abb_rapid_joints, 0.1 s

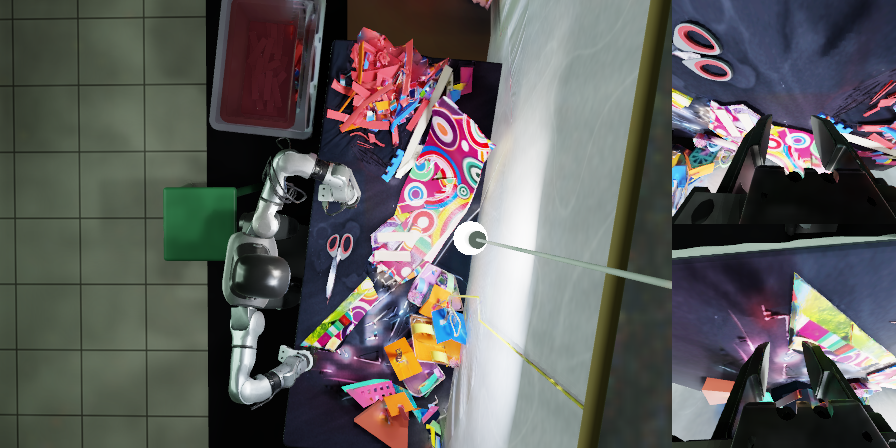R joints -44 -103 68 -25 -65 -22 20, 198 -263 45, 30 3 -95, 5 100 5, 35. L joints -102 99 -94 -3 37 -61 -38, 241 253 113, 21 -4 -98, -8 100 -6, 44. Camera 258 211 2006, -3 -2 -100, 99 16 -3
T_ROB_R: MoveAbsJ [-44.1,-102.7,68.3,-24.9,-64.8,-21.5,20.2], vmax, fine, tool0;
T_ROB_R: g_MoveTo 34.7;
T_ROB_L: MoveAbsJ [-102.2,98.6,-94.0,-3.2,36.8,-61.4,-38.0], vmax, fine, tool0;
T_ROB_L: g_MoveTo 43.7;

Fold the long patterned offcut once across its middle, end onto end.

T_ROB_R: MoveAbsJ [-44.1,-102.5,68.4,-25.3,-64.8,-21.5,20.5], vmax, fine, tool0;
T_ROB_R: g_MoveTo 33.6;
T_ROB_L: MoveAbsJ [-102.6,99.8,-93.5,-1.8,38.8,-65.0,-35.4], vmax, fine, tool0;
T_ROB_L: g_MoveTo 44.6;
